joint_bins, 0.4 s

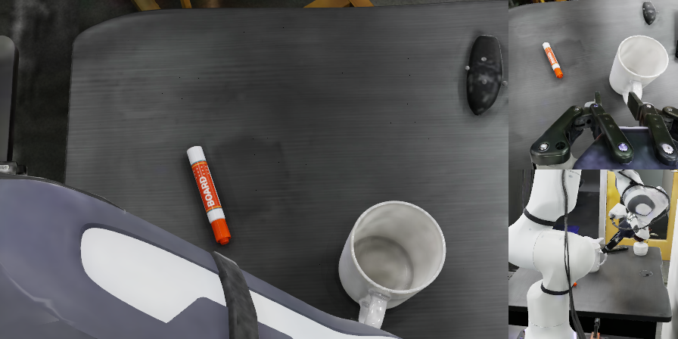R joints -20 21 -9 -117 48 115 43, 540 -124 144, 15 66 -74, 98 -22 0, 42. Camera 468 -200 760, 3 35 -94, 100 -7 1

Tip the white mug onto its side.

130 129 128 126 132 141 136 122
